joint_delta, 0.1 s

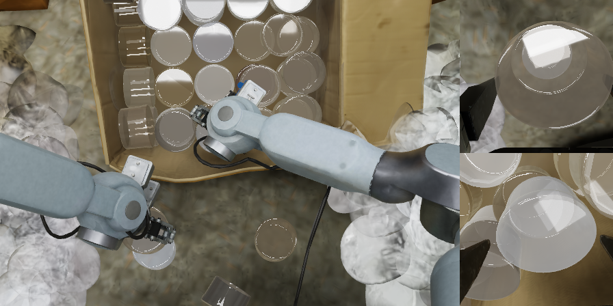R joints -8 74 -60 73 138 11 56, 530 26 138, 33 12 -94, -51 -81 -29, 101. L joints 141 59 -57 -119 -142 4 -37, 296 170 204, 7 1 -100, -32 -95 -3, 93. Camera 103 4 1195, 33 0 -94, -1 -100 0

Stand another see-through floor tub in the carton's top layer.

R509480500549500514527501 L458495493462498494478483
